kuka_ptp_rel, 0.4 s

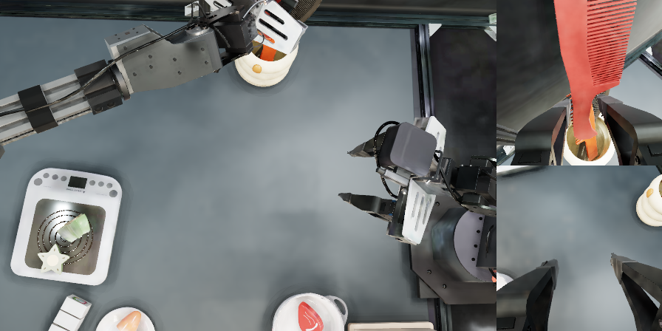R joints -17 -44 46 -2 46 2, 92 -200 232, 19 64 -74, 95 -31 -3, 53. L joints 24 34 -29 43 38 -55, 365 -110 208, 67 -51 -53, -57 -82 7, 28. Camera 4 -2 854, 16 -9 -98, -1 -100 9

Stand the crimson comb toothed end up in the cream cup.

R: GRIP(53.1)
L: PTP_REL {A1 -1.29, A2 -0.90, A3 10.98, A4 12.93, A5 -5.55, A6 -15.70}
L: GRIP(0.0)
